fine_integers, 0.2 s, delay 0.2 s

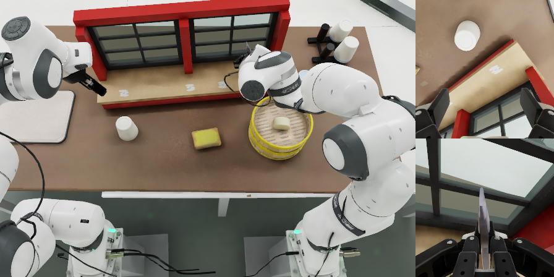R 640 -178 155, 85 -8 -52, 9 -95 29, 11. L 407 349 276, 20 -15 -97, 59 81 0, 88. Camera -175 -22 1135, 42 1 -91, 0 -100 -1
63960,-17804,15506,25402,3299,14110,1067,40738,34908,27572,9015,27532,-1185,8760

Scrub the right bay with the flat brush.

63650,-19827,14412,25629,3377,13588,36,40708,34908,27572,9025,27520,-1172,8756
